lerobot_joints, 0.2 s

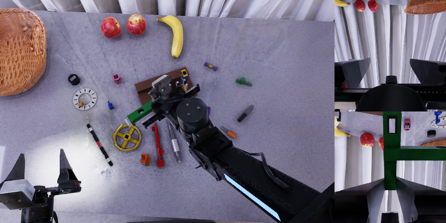R joints 32 104 50 33 1 -4, 424 16 195, 79 50 -35, -55 84 -4, 16. L joints 2 1 0 -1 -3 -1, 243 271 248, 100 9 -2, -9 100 0, 84. Camera 156 -5 766, 34 -1 -94, -3 -100 0
{"right_j1.pos": 32.3, "right_j2.pos": 103.7, "right_j3.pos": 50.1, "right_j4.pos": 32.7, "right_j5.pos": 1.0, "right_j6.pos": -3.8, "right_grip.pos": 19, "left_j1.pos": 2.3, "left_j2.pos": 0.8, "left_j3.pos": 0.1, "left_j4.pos": -0.8, "left_j5.pos": -2.6, "left_j6.pos": -0.6, "left_grip.pos": 100}

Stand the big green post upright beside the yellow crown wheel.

{"right_j1.pos": 37.5, "right_j2.pos": 113.7, "right_j3.pos": 51.2, "right_j4.pos": 57.6, "right_j5.pos": -2.9, "right_j6.pos": -14.7, "right_grip.pos": 0, "left_j1.pos": 2.3, "left_j2.pos": 0.8, "left_j3.pos": 0.1, "left_j4.pos": -0.8, "left_j5.pos": -2.6, "left_j6.pos": -0.6, "left_grip.pos": 100}
